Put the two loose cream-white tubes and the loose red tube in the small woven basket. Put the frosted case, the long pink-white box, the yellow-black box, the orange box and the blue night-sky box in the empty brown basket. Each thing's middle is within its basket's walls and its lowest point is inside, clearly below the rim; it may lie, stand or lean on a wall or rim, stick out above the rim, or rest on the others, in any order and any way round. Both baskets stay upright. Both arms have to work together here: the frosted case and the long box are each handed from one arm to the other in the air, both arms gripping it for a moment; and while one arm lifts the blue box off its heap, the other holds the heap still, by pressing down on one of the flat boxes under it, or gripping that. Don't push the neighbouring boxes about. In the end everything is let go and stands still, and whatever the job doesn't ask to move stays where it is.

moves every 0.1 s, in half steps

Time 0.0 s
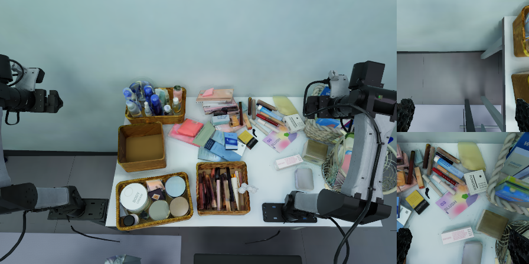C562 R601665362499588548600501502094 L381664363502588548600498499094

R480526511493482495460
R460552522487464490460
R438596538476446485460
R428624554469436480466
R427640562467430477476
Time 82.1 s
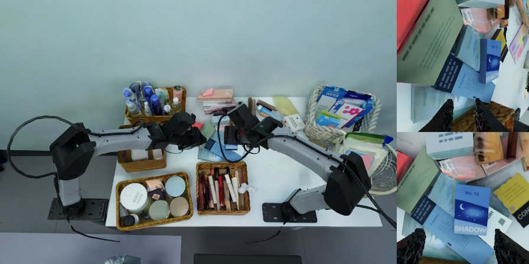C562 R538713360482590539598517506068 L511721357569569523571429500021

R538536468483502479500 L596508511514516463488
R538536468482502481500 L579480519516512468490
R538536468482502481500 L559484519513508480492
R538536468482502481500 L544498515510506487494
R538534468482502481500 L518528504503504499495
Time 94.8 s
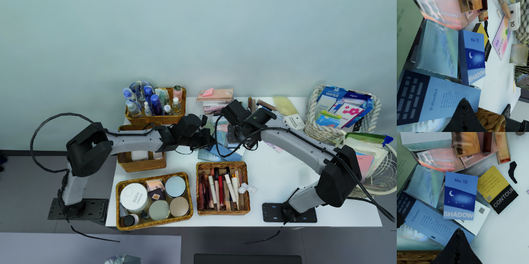C562 R543711358501594533600498503000 L522720357578560521562422492000

L502490505
L501496503
L501496503
L501496503
L501496503
L501496503
L501496503
L501496503
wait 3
R498518504500508500540 L489534495497500507500
R498536505500514500540 L479572489492500514500
R498556510500514500540 L477588488491500516500
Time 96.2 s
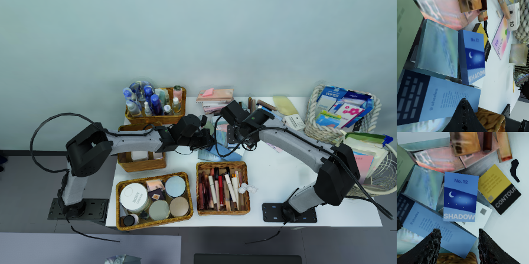C562 R542714358502595532600498499042 L521722357577560521562422492000

R499564513501512498529 L477598488488500519500
R496562518504508500521 L496580500492500514500
R493558521505504502507 L508570508493500510500
R494536519507502503500 L508562508494500508500
R495514515507502503500 L509544508498500505500
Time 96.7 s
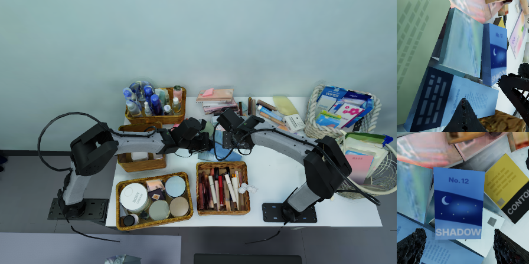C562 R542726359504595530600497496067 L520728356575564519566425494000

R496498514505502502500 L504536506498500505500
R500496511 L502538505495500507500
R503498508 L501540503494500508500
R504498506 L501540503494500508500
R504496506 L501540503494500508500
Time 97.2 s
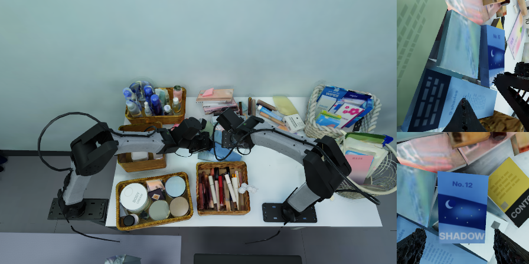C562 R541726360503595532600498496067 L521728357575563519565424494000

R504496506 L499542502494500508500
R504496506 L499544502494500508500
R504496506 L499544502494500508500
R504496506 L499544502494500508500
R504496506 L499544502494500508500
R502496505 L499544502494500508500
R502496505 L497540501494500508500
R500496504 L496528498495500507500
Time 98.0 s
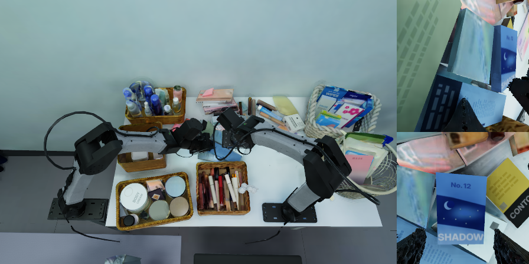C562 R542726360503595532600498496067 L521732357574565519567426495000

R500496504 L497512497
R500496504 L497508497
R500496504 L497510497
R500496504 L497510497
R500496504 L495510496
R500496504 L495512496
R500496504 L495512496
R499498502 L495512496
L495512496
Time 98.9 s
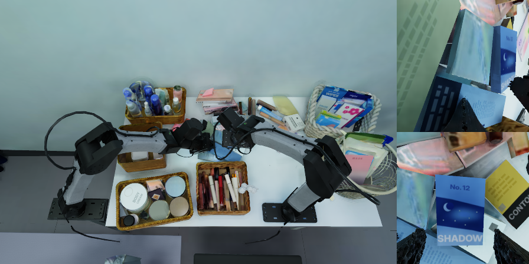C562 R542726361503595532600498495067 L521732357574565519566425495000

L495512496
L495510496
R499514502501496498495 L496508498499500502500
R499528502502492496495 L500502500
R499536502502492496500
R503540499500492496500
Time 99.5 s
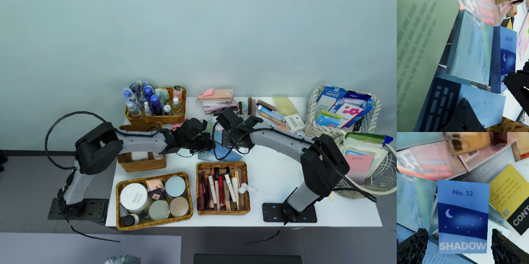C562 R541728362503594534600498495063 L522732358574565519566425495000

R506540496499492497500
R506538496499494497500 L498504499
R507530494499494497500 L495512498
R505522493497494497500 L493518497
R506516492498498499494 L491522496498500504500
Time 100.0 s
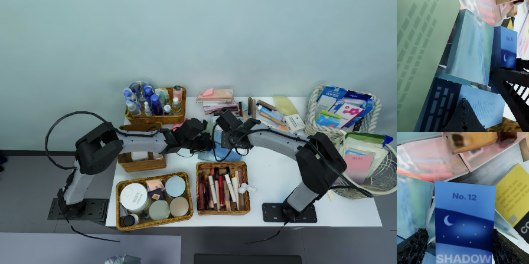C562 R541732362503594534600498496061 L522732358574565519567426495000

R508516491498502499494 L489528495498500505500
R508516491496502498488 L489526495
R509516489496502498488 L491524496
R509514489496502498488 L492522494
R509514489496502498488 L491522496
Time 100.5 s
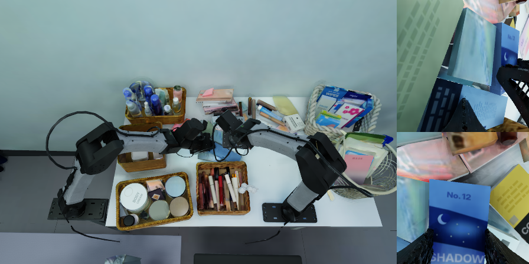C562 R541732363503594535600499496048 L521732358574565519567426495000

R509514489496500498494 L491522496
R509514489496500498494 L491522496
R509470489498500499494 L491522496
R507426488499500502504 L491522496
R516390487500496500500 L491520496
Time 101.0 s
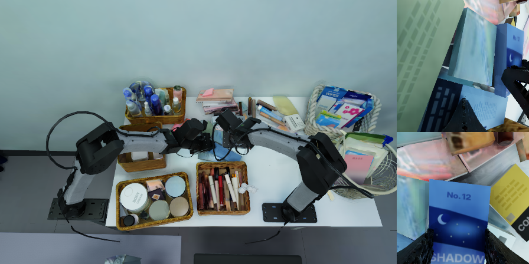C562 R541728363503594534600498495048 L521733358574565519567426495000

R525362487502492501500 L491520496
R538372482499492497500 L496462498502500495500
R548396471492492492500 L502404501509500484500
R540442467489492491500 L507378505513500480500
R529474469491492492500 L510356507516500474500
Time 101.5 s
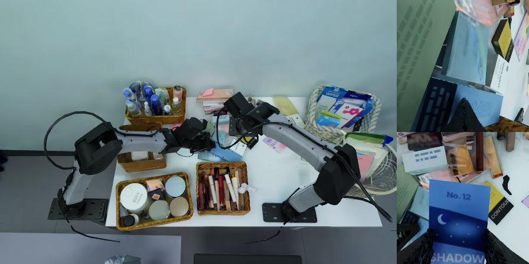C562 R544707365501593538600501495048 L522731358574564519566425495000

R517512475490496493500 L514346508516500472500
R506532485491500496500 L514348508516500472500
R503530488492500499500 L512374507514500478500
R503530488493500497500 L510392507512500481500
R503522488 L505442502507500490500
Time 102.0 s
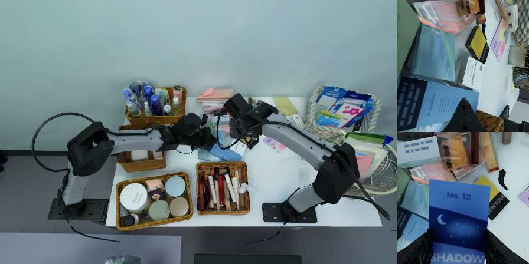C562 R545709363504594534600498495048 L523721358578559521561421492000

R502518490 L498484499501500498500
R502516490 L498484499
R502516490 L498482499
R502516490 L500480500
R502516490 L500480500
R502516490 L500480500
R502514490 L500480500
R499508493 L500480500
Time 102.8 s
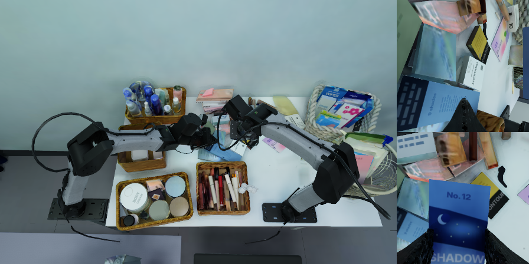C562 R546711362505594533600497495048 L523721358578559521561422492000

R497502497 L500480500
R497500497 L500480500
R497500497 L500480500
R497500497 L500480500
R497500497 L501480498
R497500497 L501480498
R497500497 L501480498
R497500497 L501480498
R497500497 L500480500
R497500497 L501480498
R470472489498498499500 L468462508502498495500
R443446480497496497500 L436442518502494495500
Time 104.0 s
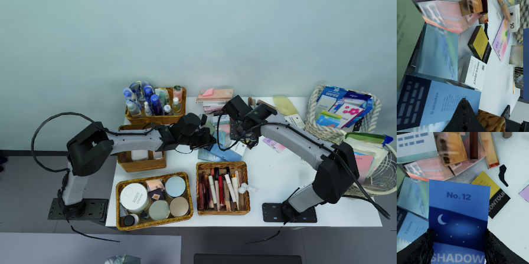C562 R544710361504595532600497495048 L520721359577560521562422493000

R393426471495474502500 L400408513504494495500
R362424462493456506500 L385372509506496496500
R375454461497438507500 L368368497508492506500
R395482465499424506500 L352388488509486519500
R406506476507414509500 L340422472505482535500
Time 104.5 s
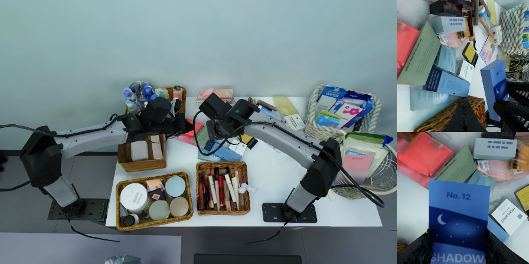C562 R521700357490594532598504521048 L499699362577557528561421494000

R390512491513408515500 L331450463500480546500
R371496496521402522500 L327444462500478550500
R358474499526398526500 L325430465501476548500
R360466496527396529500 L321422466503476549500
R361464494527396529500 L317418464503478549500
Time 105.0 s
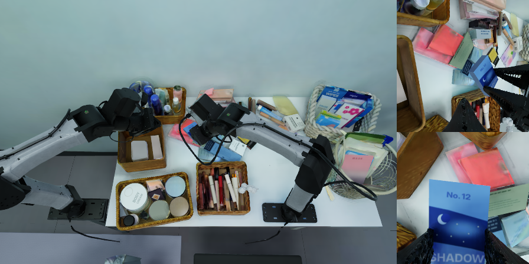C562 R503702356466590526573508567048 L471682355559572537577436501000

R351466487527396529500 L305440461501480553500
R342468481527394529500 L298458462499484558500
R332484466520396524500 L292476466497488562500
R328496453514398519500 L292480471496494564500
R330504450511408516500 L293486473498502565500
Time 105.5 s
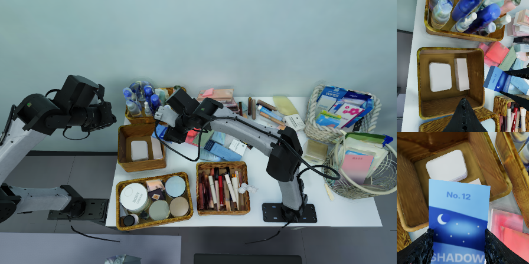C562 R471702354443582506519506598048 L432670353529585544592463511000

R343510445510416513500 L297488475499508563500
R382538451505436509500 L306488474497514562500
R414566456502454505500 L316486477496518559500
R438582477506476501500 L352484479497520553500
R436578502515490506500 L382486479496522544500
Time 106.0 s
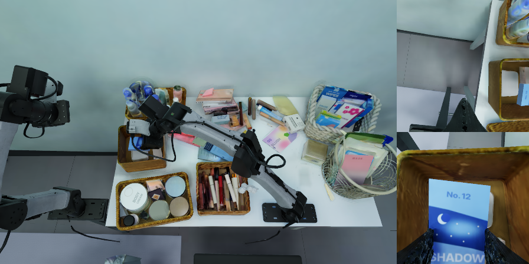C562 R450712350441580492490503599048 L398668352503591542599491514000

R435560509513498510500 L434494486493520532500
R436542511510502513500 L466502498491516520500
R453520508506502511500 L503502503493516506500
R465504506506502511500 L524502506497516497500
R487504514504502506514 L524498504498512495500
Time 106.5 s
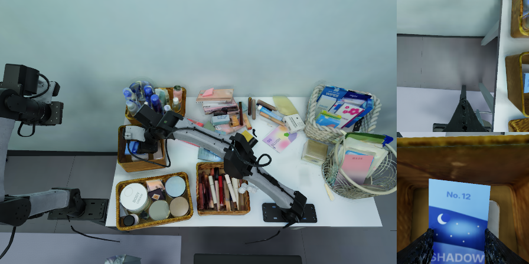C562 R444724350441581494490501600048 L391669352497592539600501504000

R501514522502504501513 L517496501500508496500
R524474504497496501509 L513496501501506498500
R542428483493488501500 L508496501
R565378487494490504500 L508494501
R577318494498492510500 L508494501
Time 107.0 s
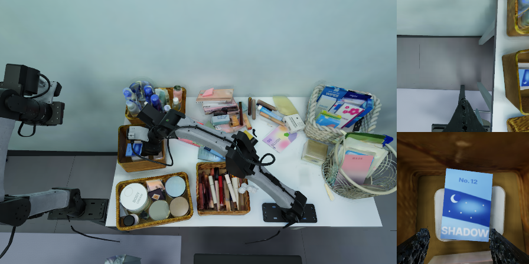C562 R448724350445583491490504599060 L393669352500592539600500502000

R611324500500504509507 L508494501
R639364502500514504507 L506494501
R660422519503532499500 L506496501
R647444549512546503500 L505496502
R644462561514552504500 L504496502
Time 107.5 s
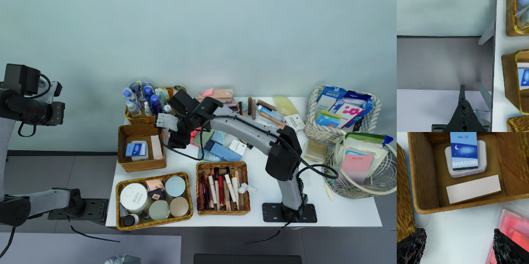C562 R480703351447585499507505600066 L393669352500592539600500501000

R645466557514552504500 L504496502
R651476548510550502500 L504496502
R653484540508548501500 L504496502
R654494537509546500500 L504496502
R658502534508546497500 L504498502
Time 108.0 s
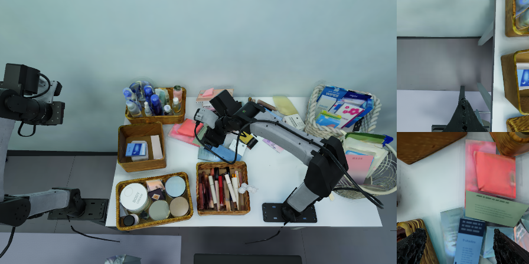C562 R514706357454587515538504592066 L393668352500592540600499501000

R665512522504542491500
R674520511500536485500
R673522508500536485500
R672524505498536484500
R635534500497524492500
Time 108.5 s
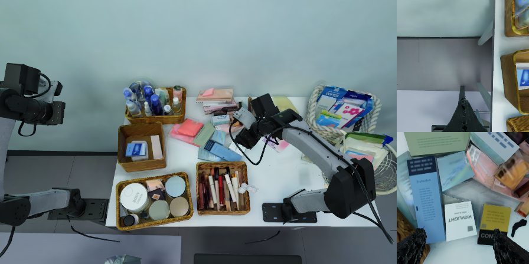C562 R549712360467591525565502576066 L394668352500592540600499500000

R602544496496514500500
R562552507505502504500
R533546530518494510500
R505528533518490510500
R493516532514488508500
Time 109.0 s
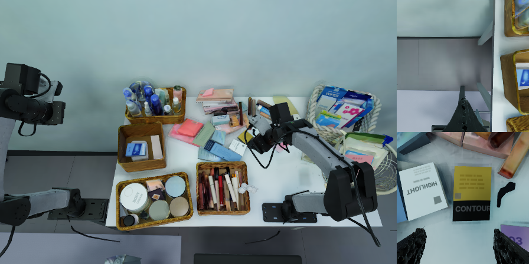C562 R563723359471592526571503570066 L394668352500592539600499500000

R495506526508496501500
R508506521506504496500
R509502515504504495500
R510502511504504495500
R508502508
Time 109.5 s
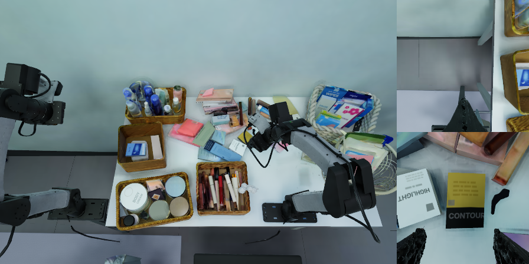C562 R563724362471591528571500571066 L394668352500592539600499500000

R506502507
R506500507
R504500506
R504500506
R504500506
R504500506
R504500506
R504500506
R502500505
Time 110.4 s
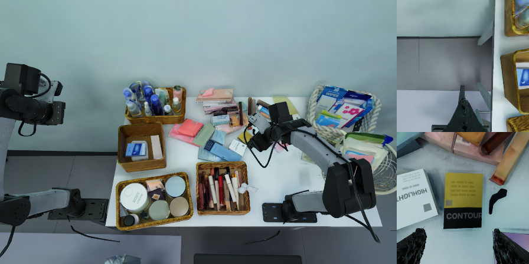C562 R563724363472591529571499570066 L394668352500592539600499500000

hold
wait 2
R474498530507498505496
R447496557512496507500
R437508569514496508500
R433508573516496509500
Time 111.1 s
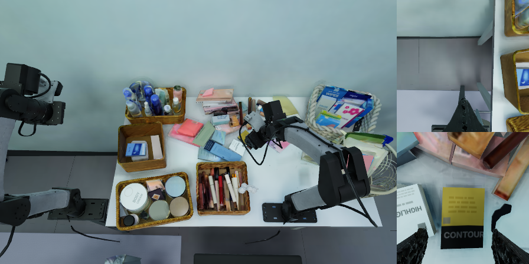C562 R558729368471591529571500571063 L394668352500592539600499500000

R452514560516498507500
R467520547515498506500
R480528520509498504500
R490544493502498501500
R501546487498500499500
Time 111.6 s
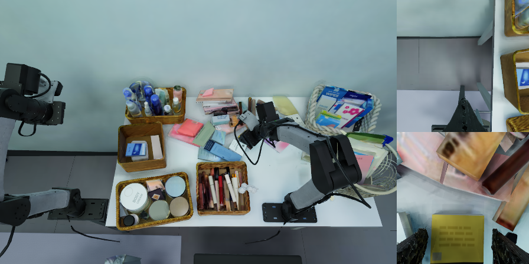C562 R555735372469590532571499570063 L394668352500592539600499500000

R506538496498502499500
R502522501
R501518494
R500516489496500500494
R500516489496498500494
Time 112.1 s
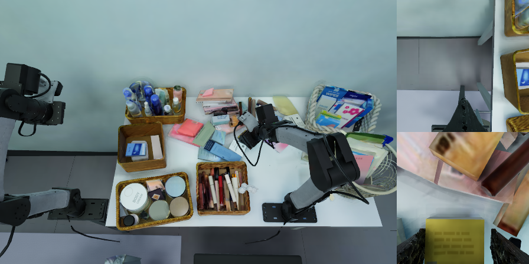C562 R555738373469589534572499570059 L394668352500592539600499500000

R500516489495498498488
R502516490495498498488
R503514488495498498488
R504514491495498498488
R505514489495498498494
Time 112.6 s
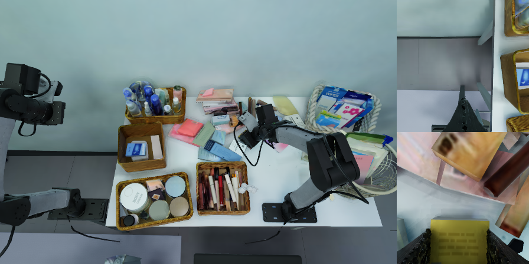C562 R555738373468589534572499570050 L394668352500592539600499500000

R503514488495498496494
R503472493497498497494
R502430496499498497504
R501396492
R500366496
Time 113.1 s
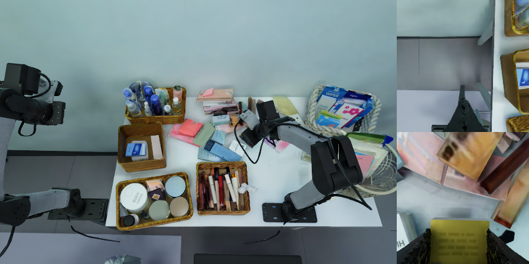C562 R555731373469589533572499569050 L394668352500592539600499500000

R501370492
R504390480
R507434475493498497500
R507462475493498497500
R504498482493498497500
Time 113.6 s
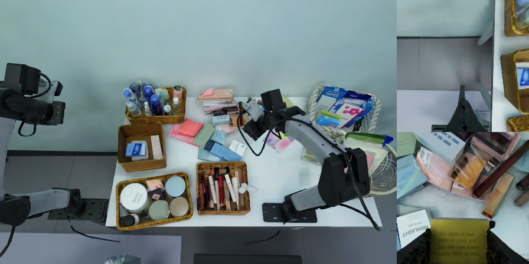C562 R555717373469589533572499569050 L394668352500592539600499500000

R501518492
R499514497
R499514497
R500506500
hold
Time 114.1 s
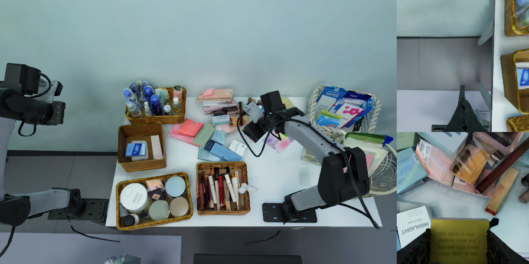C562 R555719372470590532572500569050 L394668352500592539600499500000

hold
hold
R469476491498496499500
R440450478496494498500
R397422470496492498500
R368404467497492501500
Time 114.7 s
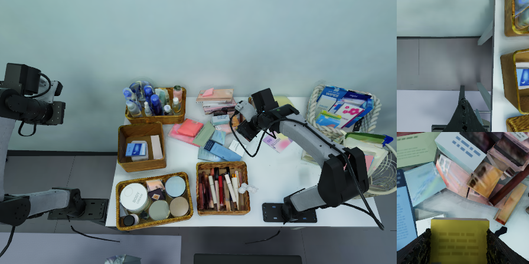C562 R545712370468589531568499573050 L394668352500592539600499500000

R345420454496474509500
R338444442492456514500
R326458448498444519500
R312454460506438527500
R308450460511432531500
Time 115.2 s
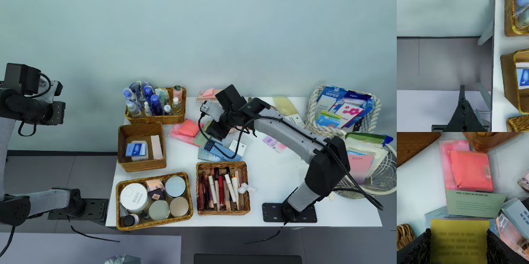C562 R515704364456587522549503587050 L394668352500592539600499500000

R305444461512428532500
R315456450508430527500
R325470437500432520500
R327484431499438517500
R330492430500442515500
